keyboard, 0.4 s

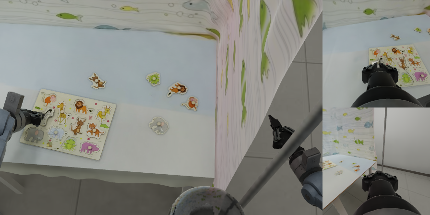R 361 1308 555, -33 31 89, 94 1 34, 0. L -425 1397 603, 17 87 47, 94 0 -33, 11. Camera 1425, 0 91 41, 100 0 0

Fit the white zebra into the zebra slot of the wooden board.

L> f3 s1 x11
